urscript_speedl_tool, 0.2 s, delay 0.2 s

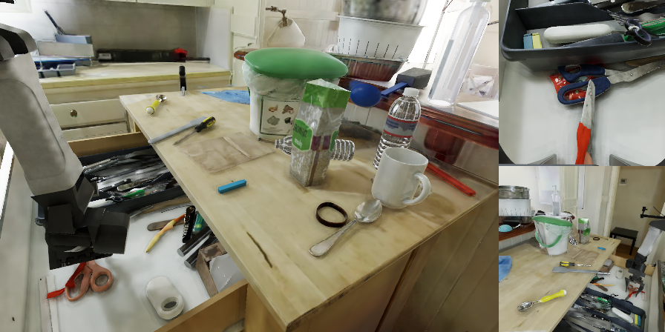R -327 500 447, -31 69 65, 91 2 41, 60. Camera 319, 3 48 88, 100 -6 0

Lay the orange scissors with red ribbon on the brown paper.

speedl(in_tool([0.000, 0.004, 0.000, 0.00, -0.01, -0.05]), a=5)
rq_move(249)
